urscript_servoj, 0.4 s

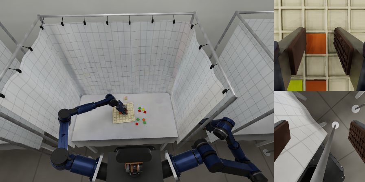R joints 63 -45 -148 -64 -126 -92, 234 -501 303, 28 1 -96, -64 -74 -20, 63. L joints 5 66 -71 -108 52 31, 502 75 23, 1 -38 -92, -100 -8 2, 32. Camera -118 -6 1337, 55 -2 -83, -4 -100 0
servoj([1.0960, -0.7841, -2.5852, -1.1147, -2.1989, -1.6085]) # right
rq_move(43) # right
servoj([0.0880, 1.1508, -1.2466, -1.8867, 0.9097, 0.5462]) # left
rq_move(147) # left

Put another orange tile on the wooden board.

rq_move(40) # right
servoj([0.0792, 1.1439, -1.2531, -1.8959, 0.9144, 0.5492]) # left
rq_move(144) # left
